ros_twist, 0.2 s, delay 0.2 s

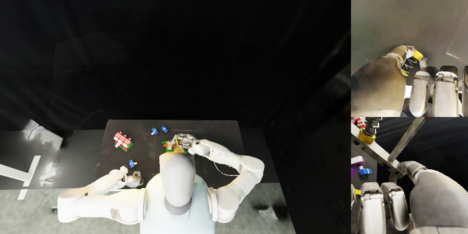R 468 -8 218, 14 99 6, -52 2 86, 8, tips -32 -89 196, -31 -105 199, -18 -76 102, 2 -77 94, 20 -85 82. L 232 271 19, 60 -19 -77, -29 -96 1, 17, tips -44 87 193, -43 113 194, -20 77 100, 0 79 94, 18 86 83. Camera -91 25 1366, 54 -2 -84, -2 -100 1

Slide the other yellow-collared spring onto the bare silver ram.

right_twist: {linear: {x: -0.103, y: -0.070, z: -0.051}, angular: {x: -0.04, y: -0.27, z: 0.67}}
right_gripper: {position: 0.000}
right_thumb: {thumb_x: 0.000, thumb_y: 0.000, thumb_z: 0.000}
right_index: {index_x: 0.000, index_y: 0.000, index_z: 0.000}
right_middle: {middle_x: 0.000, middle_y: 0.000, middle_z: 0.000}
right_ring: {ring_x: 0.000, ring_y: 0.000, ring_z: 0.000}
right_little: {little_x: 0.000, little_y: 0.000, little_z: 0.000}
left_twist: {linear: {x: 0.074, y: -0.010, z: 0.030}, angular: {x: 0.51, y: -0.57, z: -0.45}}
left_gripper: {position: 0.000}
left_thumb: {thumb_x: 0.000, thumb_y: 0.000, thumb_z: 0.000}
left_index: {index_x: 0.000, index_y: 0.000, index_z: 0.000}
left_middle: {middle_x: 0.000, middle_y: 0.000, middle_z: 0.000}
left_ring: {ring_x: 0.000, ring_y: 0.000, ring_z: 0.000}
left_little: {little_x: 0.000, little_y: 0.000, little_z: 0.000}
